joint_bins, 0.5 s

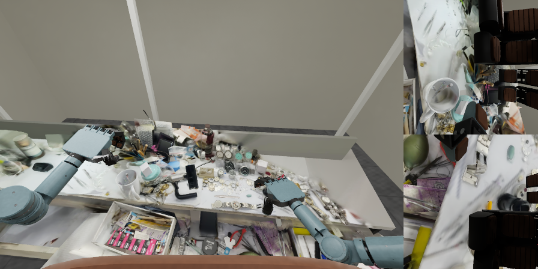R joints 138 -51 -23 87 -54 -60 -48, 436 -275 15, -16 7 -99, -96 21 17, 111, tips -76 -54 120, -109 -178 111, -85 -192 107, -14 -82 62, 5 -92 53. L joints -160 -38 8 117 43 -59 78, 508 330 251, 25 3 -97, 96 11 25, 36, tips -73 78 104, -75 122 111, -53 135 111, -12 83 62, 8 92 53. Torso joints 247. Base. Camera 57 0 698, 78 1 -63, 1 -100 -1

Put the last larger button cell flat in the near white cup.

129 127 128 127 129 129 128 189 128 126 127 129 130 129 129 130 129 128 128 128 128 128 128 128 128 128 128 128 128 128 63 128 128 128 128 128 128 128 128 128 128 128 128 128 128 128 128 128 128 128
